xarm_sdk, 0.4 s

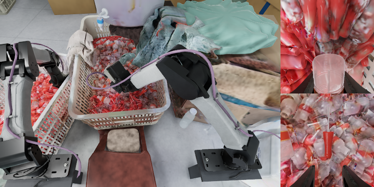R 423 95 308, 67 28 -68, 67 -63 40, 33. L 461 434 183, -6 -4 -100, -23 -97 6, 28. Camera -77 13 912, 56 -5 -82, -4 -100 3
right.set_servo_cartesian([423.2, 95.2, 307.9, 149.7, -37.7, 66.5])
right.set_gripper_position(318)
left.set_servo_cartesian([461.4, 434.1, 182.5, 176.8, 2.9, -13.5])
left.set_gripper_position(270)

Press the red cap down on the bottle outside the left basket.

right.set_gripper_position(325)
left.set_servo_cartesian([451.6, 460.8, 155.2, 181.8, 5.9, -14.7])
left.set_gripper_position(0)
